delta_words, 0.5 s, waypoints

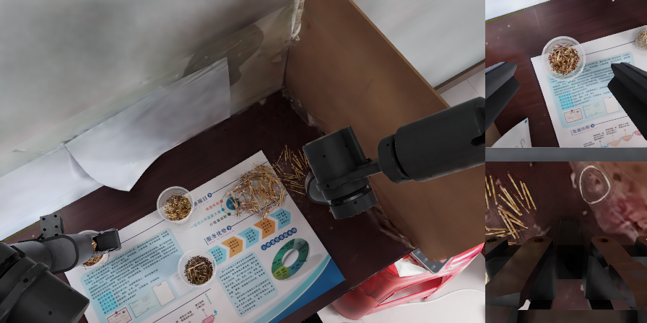R 158 956 309, 6 92 38, 99 0 -15, 0. L -259 830 157, -7 97 25, 97 0 25, 76. Camera 972, 0 94 34, 100 0 0

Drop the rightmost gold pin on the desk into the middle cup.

R right 1 near 49 tipnear 1 L right 0 open 2
